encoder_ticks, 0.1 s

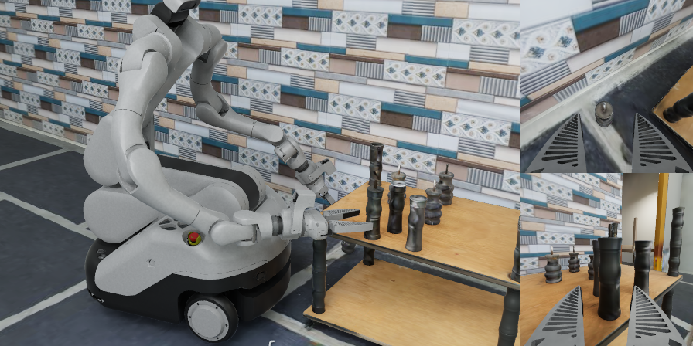R joints -40 -46 -55 -82 41 33 -1, 592 -76 417, 83 56 -4, 56 -83 0, 86. L joints 77 26 -8 -102 -57 30 38, 398 488 186, 51 35 -79, 57 -82 1, 88. Base. Camera 871 -1616 1118, -33 88 -34, 93 36 0
1592,1525,1423,1111,2518,2419,2038,86,2920,2346,1959,892,1395,2392,2476,88,0,0,2048

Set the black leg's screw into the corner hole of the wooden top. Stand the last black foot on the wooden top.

1589,1529,1423,1121,2516,2432,2039,87,2909,2341,1969,925,1408,2373,2462,90,0,0,2048
